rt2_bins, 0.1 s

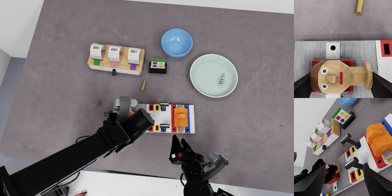R 213 -93 140, 86 35 -37, -8 -62 -78, 52. L 296 79 56, 52 3 -85, 7 -100 1, 70. Camera 144 5 763, 31 3 -95, 9 -100 0

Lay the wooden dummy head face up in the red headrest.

0 128 128 128 128 128 128 112 128 128 128 128 128 128 162
